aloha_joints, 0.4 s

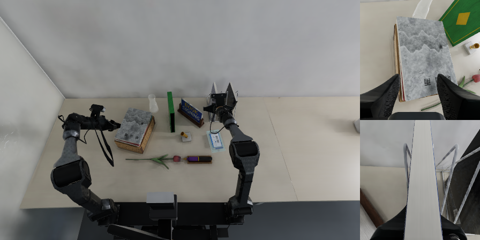R joints 5 119 -84 -3 10 6, 566 -257 134, 75 3 -66, 3 -100 -1, 12. L joints 19 99 -75 -42 62 57, 398 301 203, 41 -47 -78, -40 -86 30, 55. Camera -100 -24 1043, 53 -2 -85, -2 -100 1
[0.333, 1.724, -1.306, -0.738, 1.083, 0.999, 0.55, 0.082, 2.073, -1.461, -0.056, 0.174, 0.112, 0.12]

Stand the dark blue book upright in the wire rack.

[0.333, 1.724, -1.306, -0.738, 1.083, 0.999, 0.56, 0.083, 2.094, -1.456, -0.097, 0.097, 0.154, 0.00]
